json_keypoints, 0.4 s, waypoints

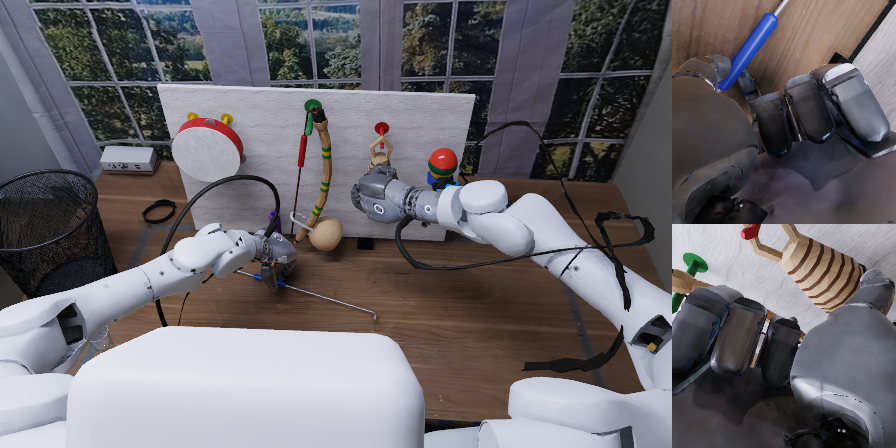R 648 -130 270, 97 -7 -25, -8 -100 -3, 81, tips -57 -123 227, -53 -218 227, -17 -149 123, 4 -150 118, 19 -160 112. L 604 99 7, 5 26 -96, 95 -32 -4, 10, tips -63 150 220, -64 170 221, -34 144 125, -13 145 122, 3 153 114. Camera -144 -37 954, 71 0 -71, 0 -100 0
{"right": {"points": [532.2, -121.5, 299.9, 652.1, -79.7, 271.4, 644.2, -179.9, 268.7], "thumb": [-57.0, -123.0, 226.9], "index": [-53.3, -218.5, 227.4], "middle": [-16.7, -148.7, 122.8], "ring": [3.8, -149.8, 117.8], "little": [18.9, -159.9, 111.7]}, "left": {"points": [598.3, 67.5, 122.8, 618.0, 93.7, 6.4, 589.7, 103.3, 7.7], "thumb": [-63.1, 150.4, 219.8], "index": [-64.2, 169.6, 221.1], "middle": [-34.5, 144.2, 124.5], "ring": [-12.6, 144.6, 121.8], "little": [3.4, 152.5, 113.6]}}

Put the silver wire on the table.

{"right": {"points": [532.1, -121.3, 299.7, 652.2, -78.6, 271.3, 644.0, -180.9, 268.5], "thumb": [-57.0, -123.3, 227.0], "index": [-53.0, -217.7, 227.5]}, "left": {"points": [597.3, 67.8, 129.1, 611.5, 96.4, 13.0, 592.6, 102.9, 14.0], "little": [3.3, 152.6, 113.5]}}
